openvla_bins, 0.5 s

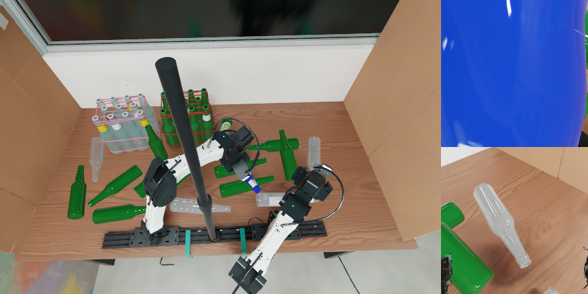R 374 115 865, 61 -35 71, 75 55 -38, 92. L 76 76 955, 26 37 89, -82 58 0, 61. Camera 1008, -1 -55 -84

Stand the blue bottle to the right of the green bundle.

128 128 128 128 128 128 255 137 94 148 115 144 60 56
